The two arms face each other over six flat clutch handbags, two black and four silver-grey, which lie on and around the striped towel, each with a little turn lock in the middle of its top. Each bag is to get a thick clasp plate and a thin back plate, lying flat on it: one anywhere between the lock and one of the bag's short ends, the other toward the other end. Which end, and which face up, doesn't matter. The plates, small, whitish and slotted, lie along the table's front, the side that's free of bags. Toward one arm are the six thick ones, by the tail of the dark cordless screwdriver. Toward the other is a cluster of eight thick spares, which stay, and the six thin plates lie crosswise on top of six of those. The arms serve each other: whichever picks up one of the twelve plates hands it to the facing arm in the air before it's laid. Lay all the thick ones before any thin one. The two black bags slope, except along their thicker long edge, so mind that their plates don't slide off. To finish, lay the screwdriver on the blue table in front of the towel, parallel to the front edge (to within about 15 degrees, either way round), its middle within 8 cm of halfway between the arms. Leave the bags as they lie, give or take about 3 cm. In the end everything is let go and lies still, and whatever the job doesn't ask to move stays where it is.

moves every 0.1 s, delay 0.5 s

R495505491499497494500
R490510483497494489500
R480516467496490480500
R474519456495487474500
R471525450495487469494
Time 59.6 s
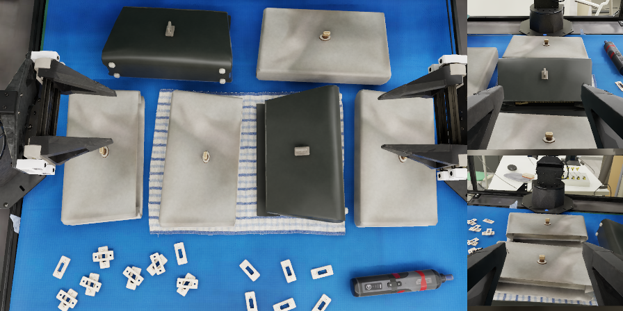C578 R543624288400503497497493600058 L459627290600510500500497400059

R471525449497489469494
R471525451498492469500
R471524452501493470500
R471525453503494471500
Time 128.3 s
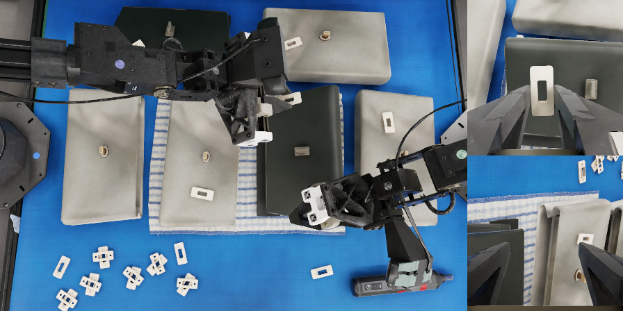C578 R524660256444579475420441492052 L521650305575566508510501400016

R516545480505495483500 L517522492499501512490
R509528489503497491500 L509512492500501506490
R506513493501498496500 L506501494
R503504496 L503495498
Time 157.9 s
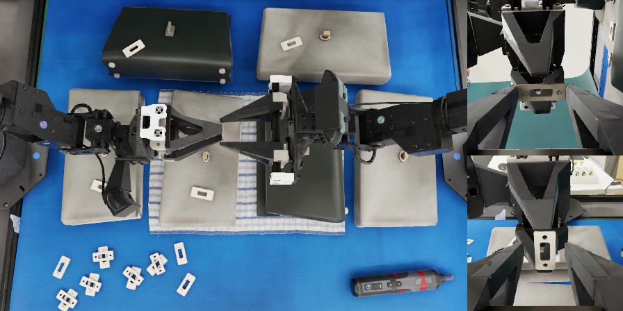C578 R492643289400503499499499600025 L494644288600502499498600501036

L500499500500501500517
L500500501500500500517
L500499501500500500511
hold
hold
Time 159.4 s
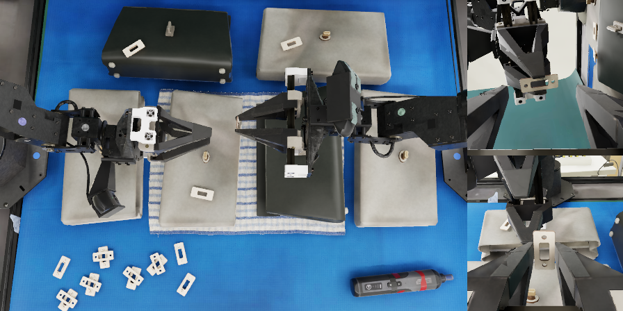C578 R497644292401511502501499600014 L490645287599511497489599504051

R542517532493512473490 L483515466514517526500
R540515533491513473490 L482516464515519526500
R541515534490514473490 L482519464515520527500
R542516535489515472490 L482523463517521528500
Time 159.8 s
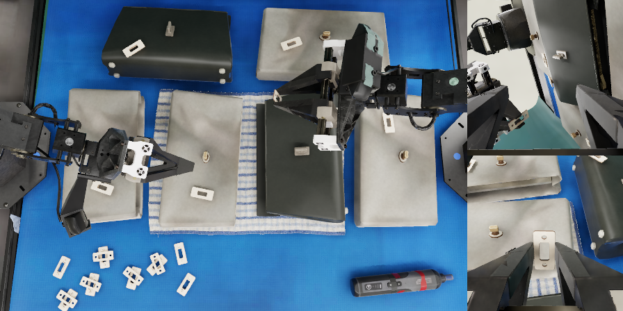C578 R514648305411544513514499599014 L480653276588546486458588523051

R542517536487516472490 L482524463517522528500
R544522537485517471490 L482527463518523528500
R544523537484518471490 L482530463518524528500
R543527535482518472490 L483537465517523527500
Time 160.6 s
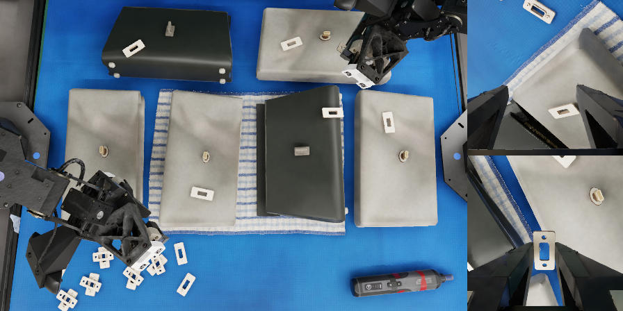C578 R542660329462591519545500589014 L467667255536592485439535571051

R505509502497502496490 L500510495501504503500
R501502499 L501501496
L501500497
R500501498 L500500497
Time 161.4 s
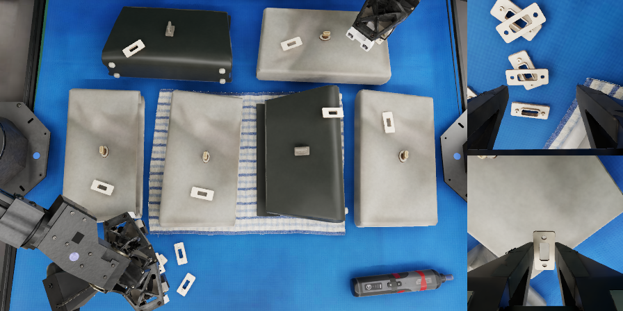C578 R559674344501600499566500575014 L460687242498600501457498590051

hold
R498508499 L502507496500498500500
R496516497499498499490 L503514493500497500500
R495518497 L504516493
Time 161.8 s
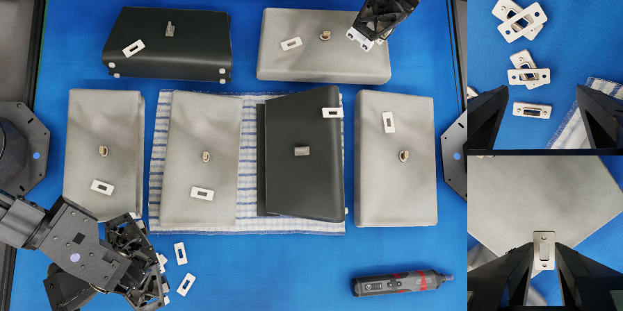C578 R559674344502600499567500575014 L460687242498600501458498591051

R497518498 L503515494
R498514501499500500490 L504511497
R499509504 L503508497
R501505503 L502504498
R501502502 L501502499
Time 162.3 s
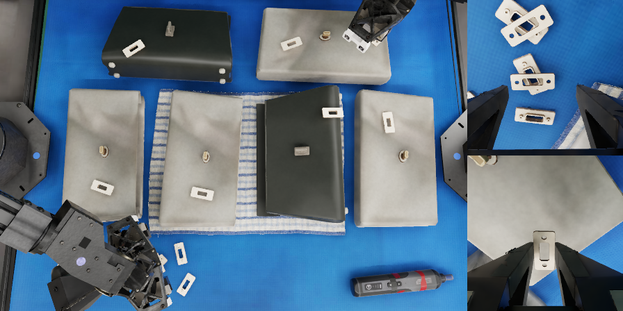C578 R558676345502600499566499575014 L460690241497600502457497590051

R500500502
R501500502
R501500502
R501500502
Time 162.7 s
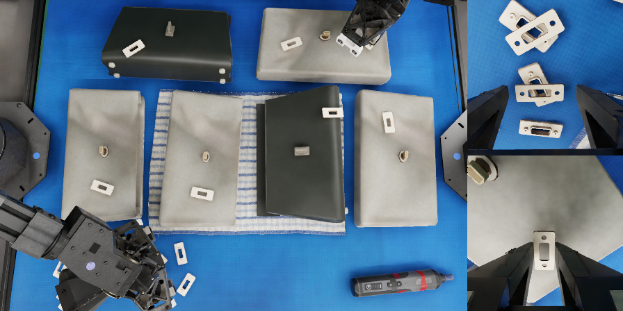C578 R557681345503600498566500575014 L461694240497600502457497590051

hold
hold
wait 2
R500500500501500500517 L500499500500500500474
R500500500501500500517 L500499500500500500474
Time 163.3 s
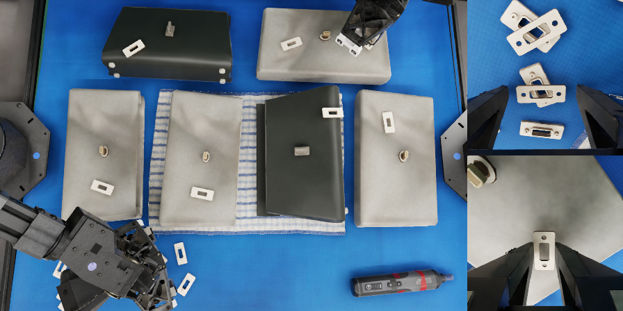C578 R557681345502600498566500575014 L461695240497600501456498590051

R501500499500500500513 L500499500500500500486
L500500499500500500490
L500500500500500500490
L499500500500500500491
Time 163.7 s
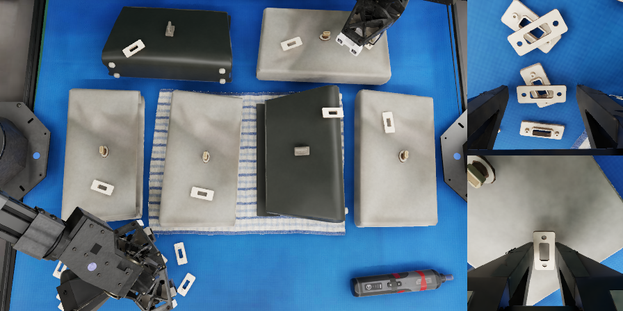C578 R557681346502600498566500575016 L461695240498600501456498590046

L501499500
R497490496502499502500 L500488501
R494479493505497504500 L501474501500499499490
R482468482510492512500 L506456509495494491490
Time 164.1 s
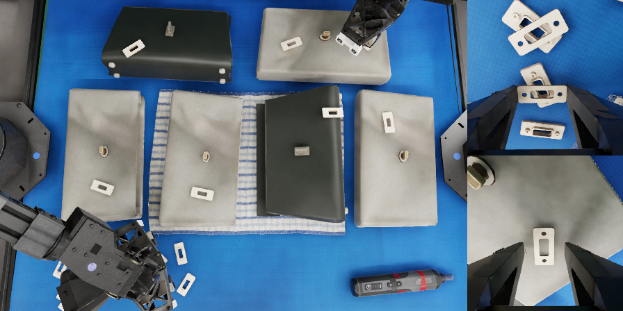C578 R557681346502600498566500575030 L461695240498600501456498590036

R472463472515487518500 L512445516490489484490
R464463466517484523500 L515448527486484478490
R463467463517483525500 L516458535484480476490
R463470464516484527500 L517466537484479475490
R463472464515484528500 L517470536484479474490
R463475464513485528500 L517473535484480474490
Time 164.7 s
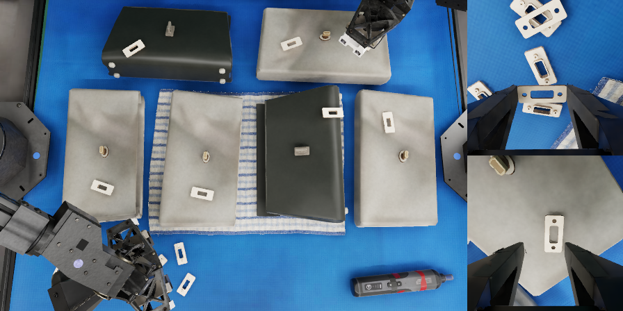C578 R555676344497600503564499577030 L462688240500600500454500589036

R462475464513485528500 L517475535484481474490
R464478464511485527500 L518476535484481473490
R464478464509486528500 L518477535484482473490
R466480466508488527500 L517478534485484473490
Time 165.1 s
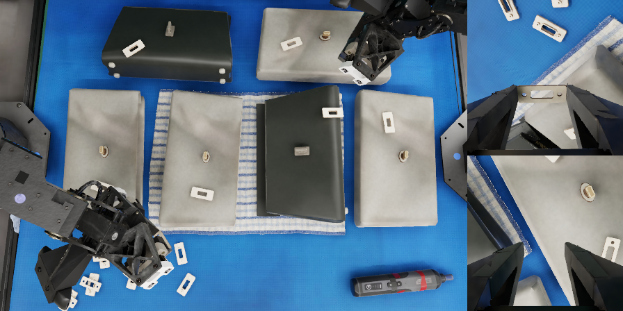C578 R542663331461590521546499589030 L469669250535592484440535572036

R467480467507489527500 L517479534486484474490
R468482468505489525500 L517480533486485475490
R468485468505489524500 L516481532487487475490
R469487468504490523500 L515485531488488476490
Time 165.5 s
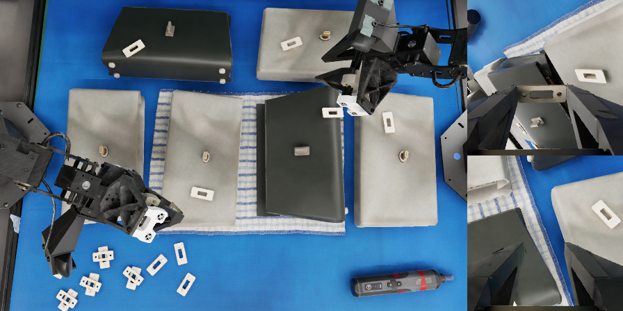C578 R529655318430568522529499596030 L476659261567571479443567547036

R469488467503490523500 L516485531489489476490
R468488468503491523500 L516487530490490477490
R467487469502491524500 L517487530490490477490
R467486472502493521500 L517490526491492480490
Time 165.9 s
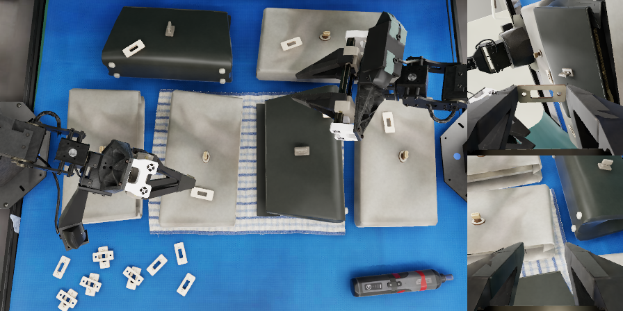C578 R518647308409539516517499599030 L483649272590541483463590524036

R468487477501494518500 L517491520493494484490
R479491486500496511500 L512495513496496491490
R489495492500498505500 L506497507498498495490
R494497495 L502500504
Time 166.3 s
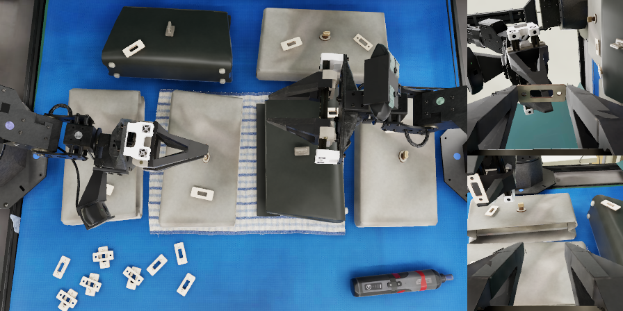C578 R509643298401515508507499600030 L489642280599514491487599510036

R496498496 L501500504
R497499496 L501501503
R496499496 L501501503
R497499497 L501500503
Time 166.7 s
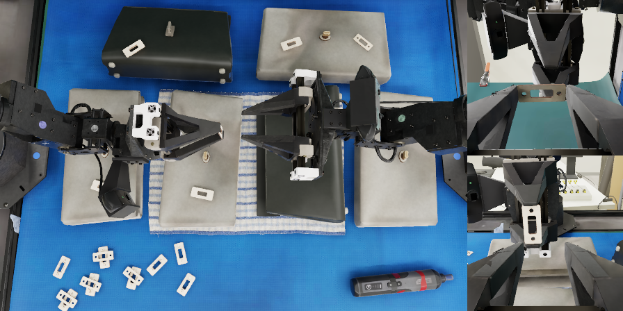C578 R499639291400494501501499600030 L494638287600494498506600502036

R498498498
R499499499
hold
hold
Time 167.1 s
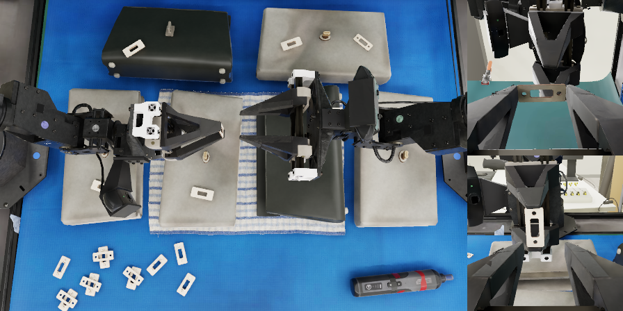C578 R499639291400493500500499600030 L494638288600492498508600501036

hold
hold
R495499499
R489498498
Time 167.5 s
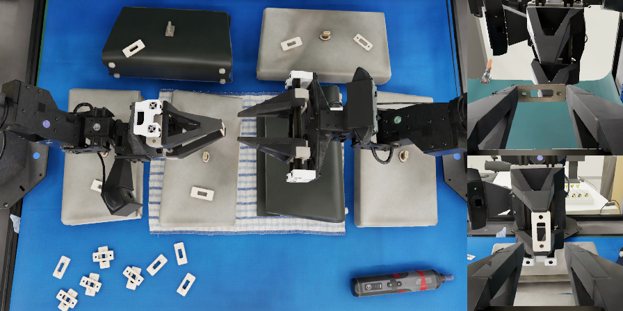C578 R498638290400492500500499600030 L495638288600492499508600501036

R486499498
R486500500
R489500500
R492500500
R496501501
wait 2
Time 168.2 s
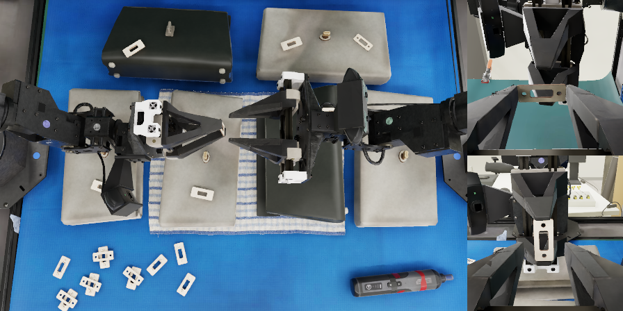C578 R494638289400492500500499600030 L495638288600492499508600501036

hold
R500500500500500500477
R500500500500500500477
R500499500500500500488
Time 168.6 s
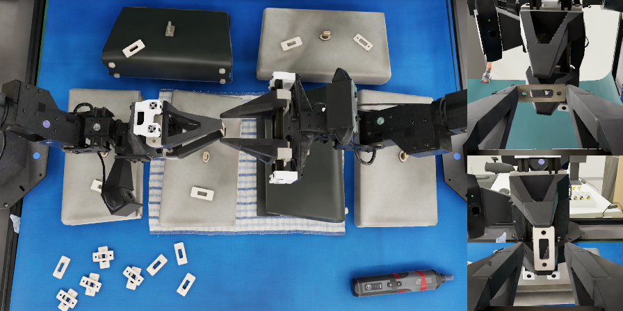C578 R492638289400492500500499600030 L495638288600492499508600501036

R500500500500500500493
R500500500500500500493
R500500501500500500493
L500501499500500500517
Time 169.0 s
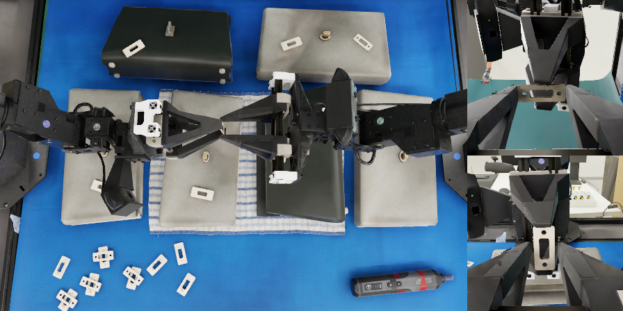C578 R492638289400492500500499600020 L495638288600492499508600501036

L500501500500500500517
L500500499500500500511
hold
hold
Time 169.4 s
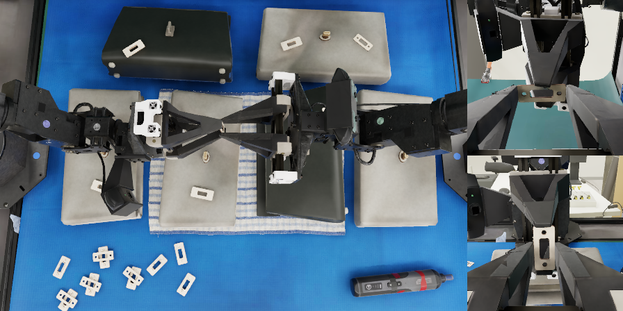C578 R492638289400492500500499600014 L494638288600492499508600501036

hold
R505502505500501496490 L490502494500502504500
R510506511500502491490 L481506490500503509500
R510507519499504484490 L472510481500506516500
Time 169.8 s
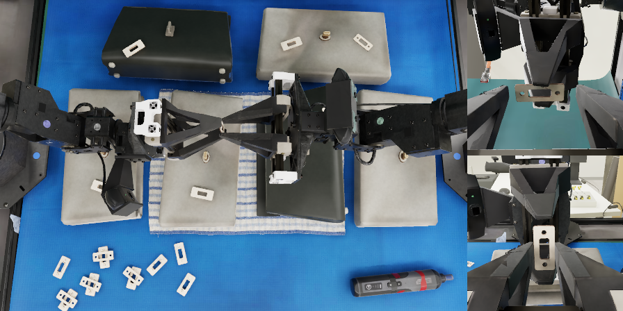C578 R492638289400492499499499600014 L495639288600492499508600501051

R510508527499507479490 L469515474500508522500
R505508531498507476490 L469518470501510525500
R501506531498507476490 L470521470502510526500
R498505531497507476490 L471523470503510528500
R497504530497507476490 L472523469504510529500
R496504530496507476490 L473521467505511529500
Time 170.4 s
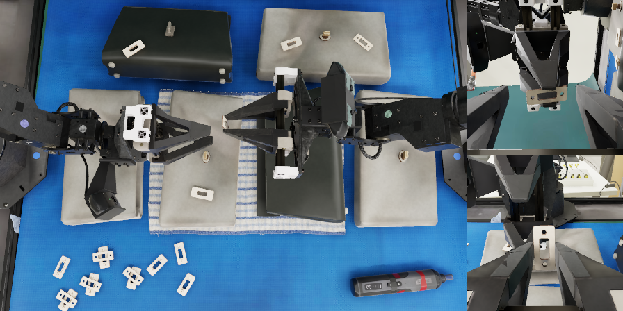C578 R493641293400507502502498600014 L489640284600505495495600501051

R495505532496507476490 L474520465506512529500
R494510531495506475490 L473521464508513530500
R493512531494507474490 L472523462510513531500
R492513532493507474490 L472527461512514533500
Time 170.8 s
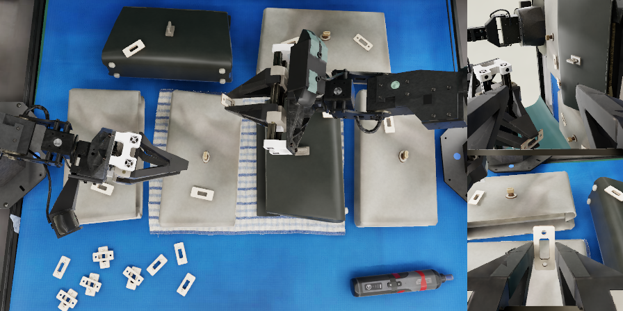C578 R493647303408538509509499600014 L479648274592536484464593505051

R492512531493507474490 L471530461514514534500
R493514532493506474490 L471533461516515533500
R492514531493506475490 L471535460518515532500
R492516530493506476490 L473541462519514530500
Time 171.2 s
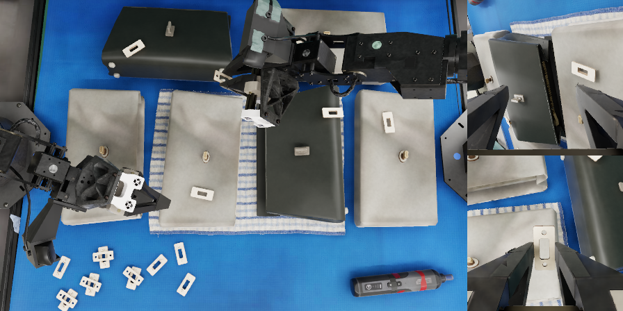C578 R491650313425565514517499599014 L469656262570568477435573519051

R492518530492506476490 L473547464519513528500
R494520524493505481490 L481545475514509519500
R497521520495504486490 L488541485510506512500
R498511511498502493490 L495524494505503506500
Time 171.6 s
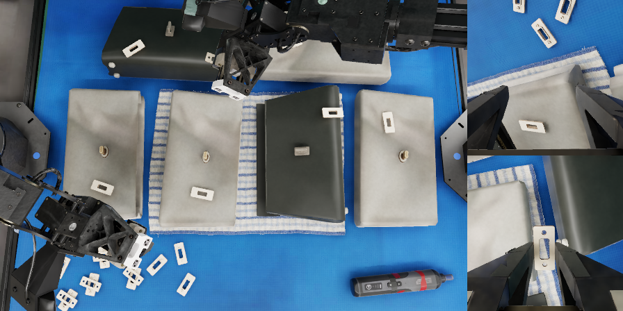C578 R488656324452587513524499597014 L459667248532593482417537541051

R499499506 L498510498502502503500
R499492502
R499491501
R500492500
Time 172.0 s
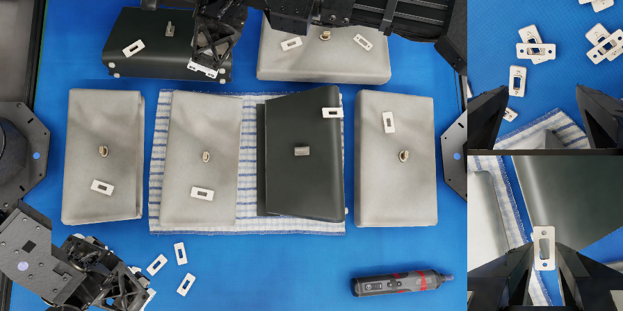C578 R485665333479597507529499596014 L451683237502600499417502556051

R500492501
R500493501
R500494501
R500495500
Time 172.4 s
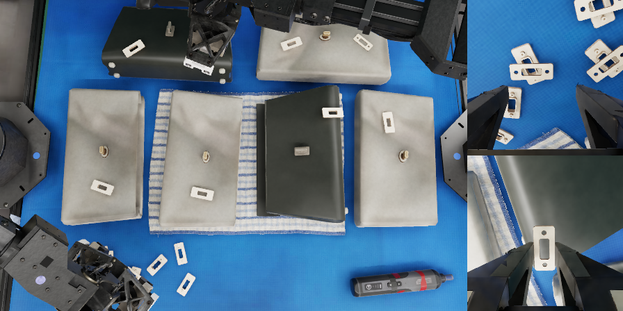C578 R485668335484599506530499595014 L450688236498600502418498557051

R500495501
R499494500
R500495500
R500496500
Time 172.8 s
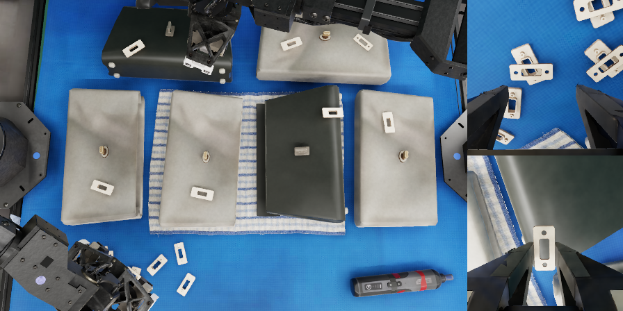C578 R485668335484599506531499595014 L450688236498600502418497558051

R500497499
hold
hold
hold
hold
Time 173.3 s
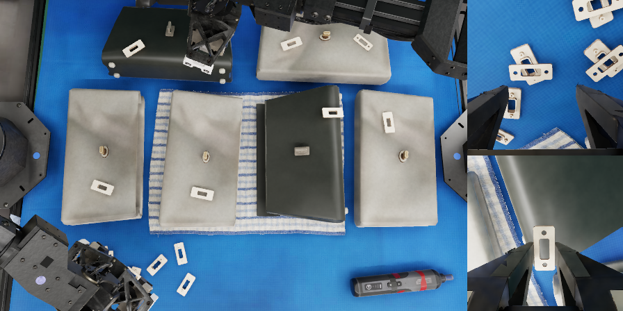C578 R485667335483598506531499595014 L450688236498600502419497558051

hold
R492502497 L501506498500499499500
R484505494499498499490 L502512494
R484512495 L503516495
R489526493499498498490 L502518496
R492527495 L503514498
R494528497 L502511498
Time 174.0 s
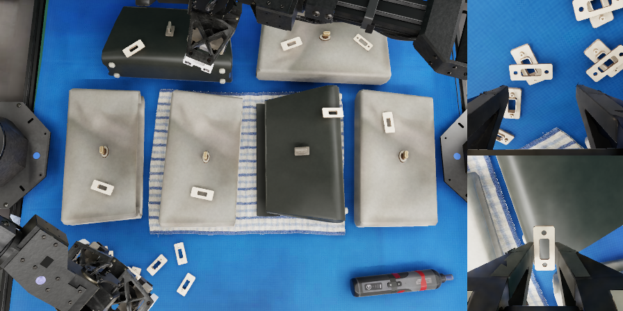C578 R484666335483598507531499595014 L450688236498600501419497558051

R496527499499499497490 L501507499
R497525500499500497490 L500505500
R497520500 L500503500
R498517500 L500502500
